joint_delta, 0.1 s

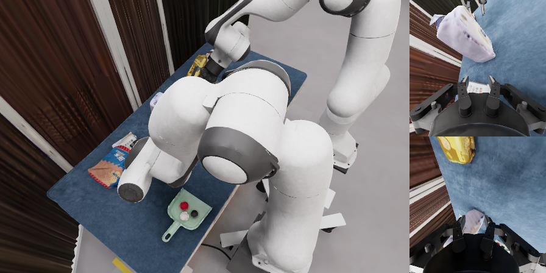R joints -13 19 20 -130 76 147 -37, 565 -106 112, 27 64 -72, -86 -17 -48, 50. L joints 11 16 0 -138 -95 135 151, 542 238 101, 51 -62 -60, -79 -5 -61, 50. Camera 75 522 936, 32 -45 -83, -81 -58 0

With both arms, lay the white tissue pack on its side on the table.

R501521505522516504498501 L499511496510476491522499
